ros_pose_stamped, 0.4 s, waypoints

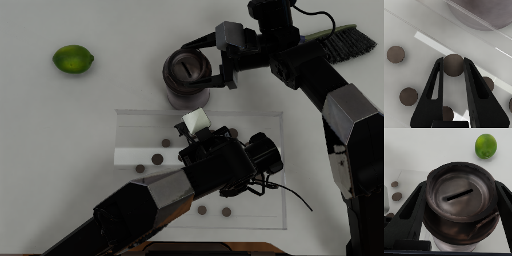R 409 16 154, -9 96 -25, 99 10 1, 70. L 311 7 15, 61 36 -71, 50 -86 0, 24. Camera 103 1 876, 25 1 -97, 0 -100 -1
right_pose: {position: {x: 0.4087, y: 0.0155, z: 0.1544}, orientation: {x: -0.529, y: -0.589, z: -0.413, w: 0.451}}
right_gripper: {position: 0.0696}
left_pose: {position: {x: 0.3107, y: 0.0073, z: 0.0150}, orientation: {x: -0.891, y: -0.241, z: -0.371, w: 0.099}}
left_gripper: {position: 0.0236}

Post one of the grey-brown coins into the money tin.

right_pose: {position: {x: 0.4090, y: 0.0157, z: 0.1544}, orientation: {x: -0.529, y: -0.589, z: -0.412, w: 0.451}}
right_gripper: {position: 0.0587}
left_pose: {position: {x: 0.3076, y: 0.0111, z: 0.0507}, orientation: {x: -0.881, y: -0.324, z: -0.340, w: 0.047}}
left_gripper: {position: 0.0125}
